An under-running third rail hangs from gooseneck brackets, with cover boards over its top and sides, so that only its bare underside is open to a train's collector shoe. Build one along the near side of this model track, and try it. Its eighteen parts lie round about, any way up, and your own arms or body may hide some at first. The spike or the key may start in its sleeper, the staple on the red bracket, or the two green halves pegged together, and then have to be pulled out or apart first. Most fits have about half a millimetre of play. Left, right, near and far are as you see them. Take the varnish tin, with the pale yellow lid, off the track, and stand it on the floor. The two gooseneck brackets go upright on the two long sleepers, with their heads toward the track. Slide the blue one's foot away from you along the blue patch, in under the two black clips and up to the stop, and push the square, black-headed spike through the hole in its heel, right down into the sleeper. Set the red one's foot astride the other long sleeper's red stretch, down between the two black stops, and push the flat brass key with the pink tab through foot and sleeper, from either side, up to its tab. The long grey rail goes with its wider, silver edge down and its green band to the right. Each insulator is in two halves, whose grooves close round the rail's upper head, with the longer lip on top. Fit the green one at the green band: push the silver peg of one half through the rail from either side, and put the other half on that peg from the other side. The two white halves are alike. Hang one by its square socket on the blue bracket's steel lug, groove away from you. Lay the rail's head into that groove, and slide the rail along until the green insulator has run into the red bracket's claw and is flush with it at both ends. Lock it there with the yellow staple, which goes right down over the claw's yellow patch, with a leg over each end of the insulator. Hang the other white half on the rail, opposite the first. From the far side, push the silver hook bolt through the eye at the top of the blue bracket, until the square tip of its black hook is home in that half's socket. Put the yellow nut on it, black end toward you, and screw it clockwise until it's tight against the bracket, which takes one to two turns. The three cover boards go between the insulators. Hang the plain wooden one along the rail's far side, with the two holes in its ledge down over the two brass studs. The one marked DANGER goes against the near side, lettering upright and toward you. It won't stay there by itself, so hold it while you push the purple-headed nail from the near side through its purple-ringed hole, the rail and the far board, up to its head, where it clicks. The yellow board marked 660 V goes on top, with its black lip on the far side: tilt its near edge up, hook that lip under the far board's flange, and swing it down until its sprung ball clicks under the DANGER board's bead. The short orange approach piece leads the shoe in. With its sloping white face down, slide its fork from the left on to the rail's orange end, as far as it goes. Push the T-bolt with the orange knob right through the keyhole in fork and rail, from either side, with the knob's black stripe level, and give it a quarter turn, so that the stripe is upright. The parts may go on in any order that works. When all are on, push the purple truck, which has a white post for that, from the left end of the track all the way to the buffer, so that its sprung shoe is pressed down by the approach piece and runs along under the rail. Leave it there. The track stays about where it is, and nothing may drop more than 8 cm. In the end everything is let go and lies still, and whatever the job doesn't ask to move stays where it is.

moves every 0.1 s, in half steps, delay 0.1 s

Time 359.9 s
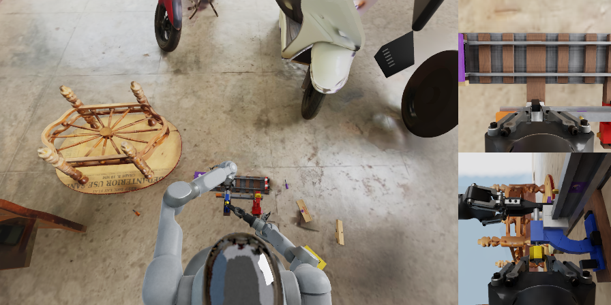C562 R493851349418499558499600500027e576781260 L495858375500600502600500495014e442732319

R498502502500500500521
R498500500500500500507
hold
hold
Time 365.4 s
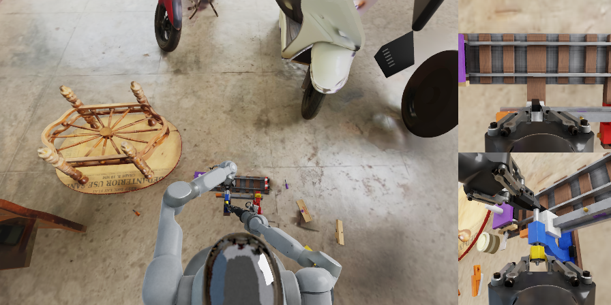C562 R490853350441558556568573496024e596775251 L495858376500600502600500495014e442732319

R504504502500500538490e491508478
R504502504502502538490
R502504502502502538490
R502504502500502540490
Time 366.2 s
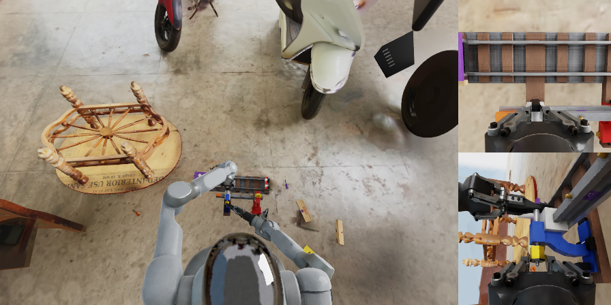C562 R493851350419514557517599499024e586779253 L496858375500600501600500495014e442732319

R500506504500502538490
R498508504501502522490
R496510502 L496500502
R498504502
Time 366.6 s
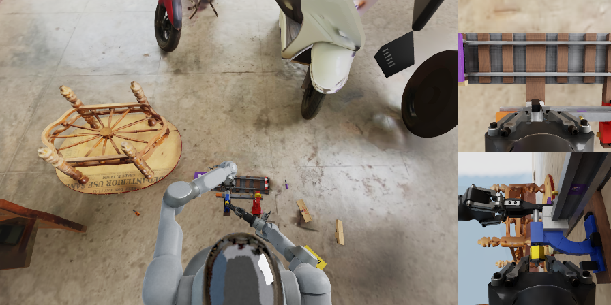C562 R493851350418499558499600500024e575781260 L495858376500600502600500494014e442732319

hold
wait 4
R500504500498500498525
R500504500498500498525
R500500500500500500521
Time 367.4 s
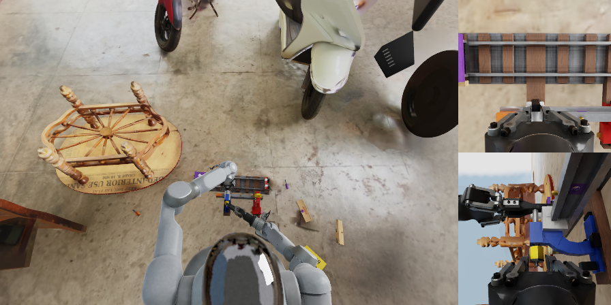C562 R493852350418501557501600499041e575781260 L496858375500600502600500495014e442732319

R502496500500500502507
hold
hold
hold
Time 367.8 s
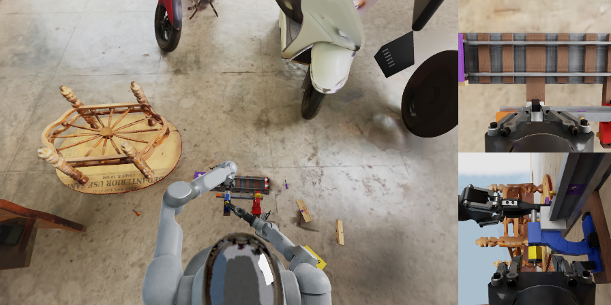C562 R493852350418501557500600499047e578780259 L496858375500600502600500495014e442732319

hold
R500498500499500484500
R500500500498500468500
R504484500500500464500
R502480502500500464500
R500480502502498464500
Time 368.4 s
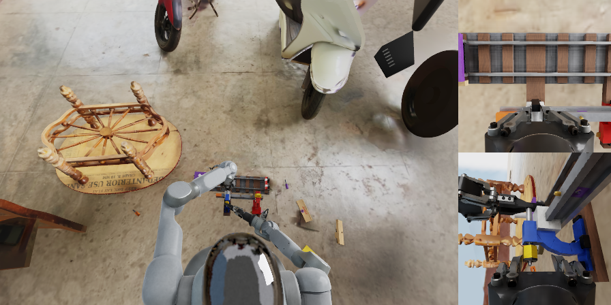C562 R492854350422525557527596496048e588778252 L496858375500600502600500495014e442732319

R500484502502498464500
R498486500500498464500
R496488498500498464500
R494486498500498464500e505500490
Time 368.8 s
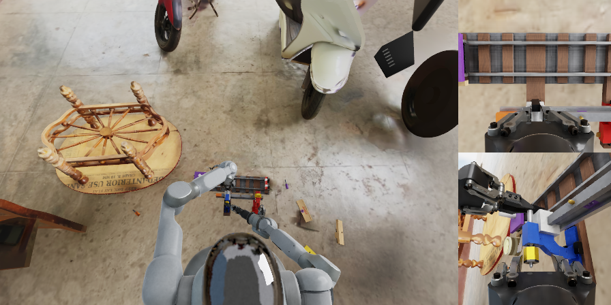C562 R492854351432547556554584495048e595776249 L496858375500600502600500495014e442732319

R494488496498498464500e496504494
R492486500498500464500
R490486503500498464500
R488488501500498464500
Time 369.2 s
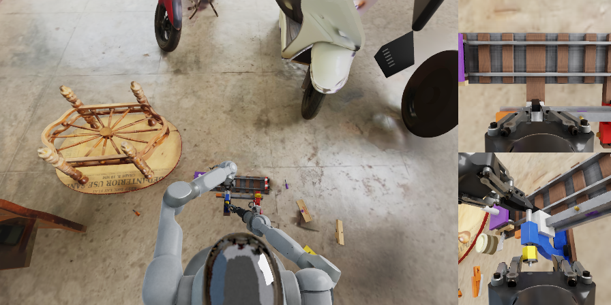C562 R492855350448566555576565494048e593777250 L496858375500600502600500495014e442732319

R488490499500498464500
R484490497498498464500
R486492499498498464500
R484490499498496464500
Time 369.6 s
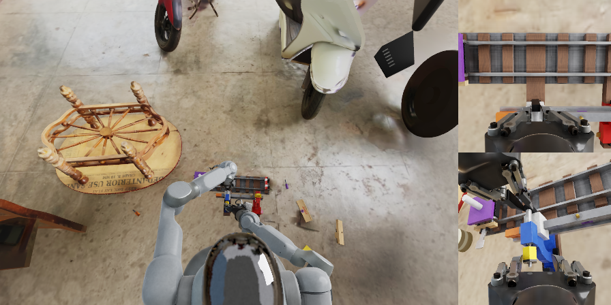C562 R492855351469579554591541493048e586778255 L496858375500600502600500495014e442732319

R484494497498496464500
R484494499498498464500e434512532
R488498497498498462500
R486498499498498464500
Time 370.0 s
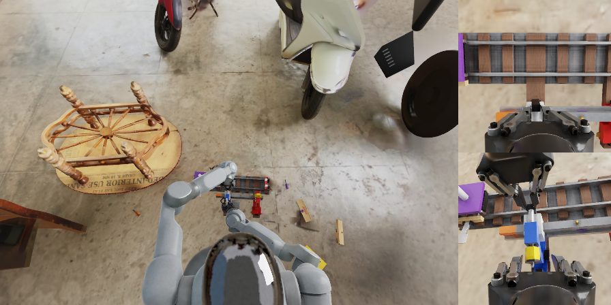C562 R492856350492585552599513493048e574780262 L496858375500600502600500495014e442732319

R488498499498498464500
R490498499498498462500
R488500499498498462500e425486552
R486500497499498478460e456488538
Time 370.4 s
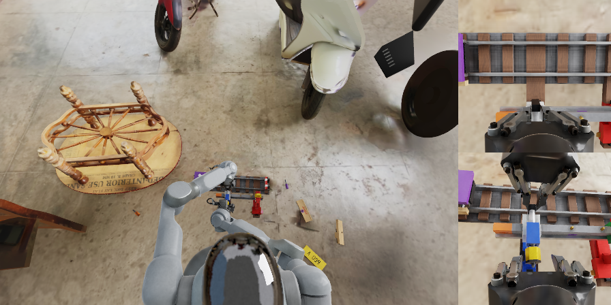C562 R491856350516585551599485494048e562780268 L496858375500600502600500495014e442732319

R492500500500498494460
R502504498498500500463
R500504498500500500476
R500504498500500500476
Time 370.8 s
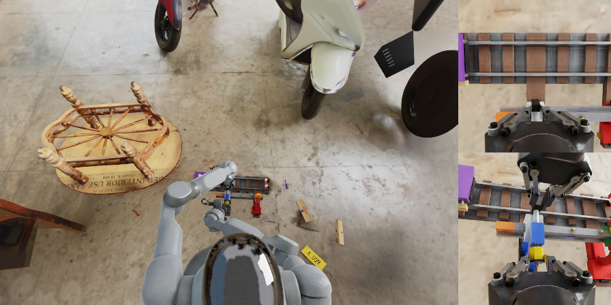C562 R490856350518584551598482495025e559779271 L495858376500600502600500495014e442732319

R500502498500500500476
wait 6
R500502500501500516490
R498502500502500534490
R502502500500500540490
R502502500500500540490
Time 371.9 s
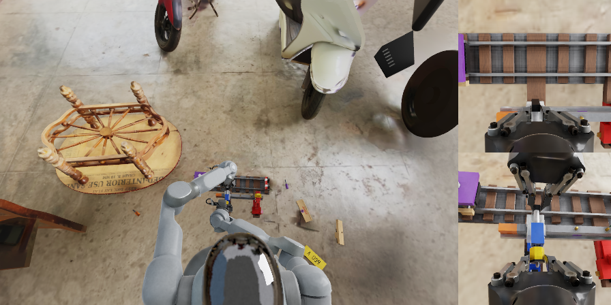C562 R490855351502585552600501495025e568779268 L495858376500600502600500494014e442732319

R502502500502500540490
R504502498502500540490e579488476
R504502498502500540490e575486474
R504502498502500540490
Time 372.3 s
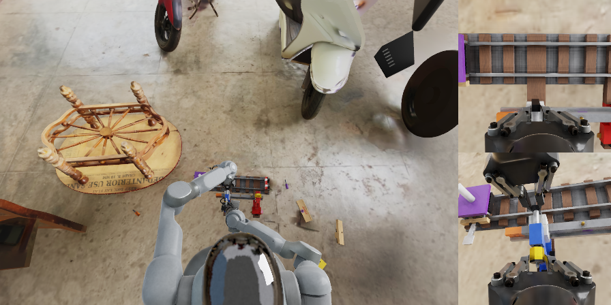C562 R490854351477581554595530495025e583778262 L495858376500600502600500495014e442732319

R504502498500502540490
R504502500500500538490
R504502500502500538490
R504502500502502538490
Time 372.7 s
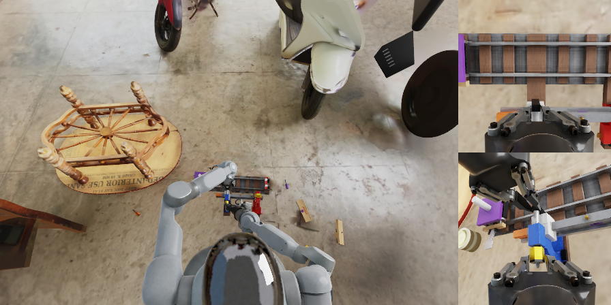C562 R490853351455570555582557496025e593776256 L495858376500600502600500495014e442732319

R504502498500502538490
R504502500500500538490
R504504500502500538490e501504474
R504504500502502538490e491508476
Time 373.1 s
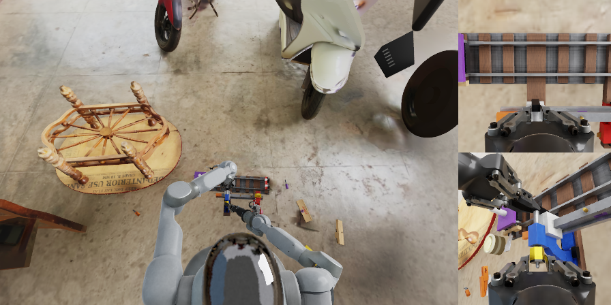C562 R491852351437553556563578497025e597775251 L495858376500600502600500495014e442732319

R502504502500502538490
R502504502500500538490
R502504502502500538490
R500506502502502538490
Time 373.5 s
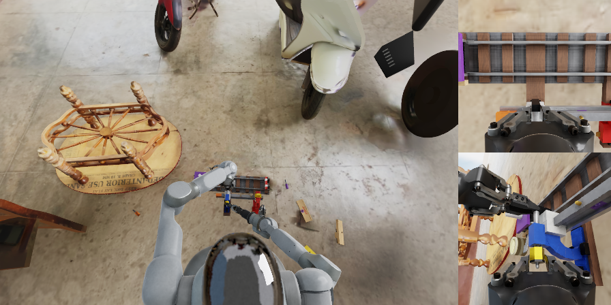C562 R492852351424532557538593498025e593777250 L496858375500600501600500494014e442732319

R500506502500502538490
R500506502500500538490
R500506502500500536490
R498506502500502536490
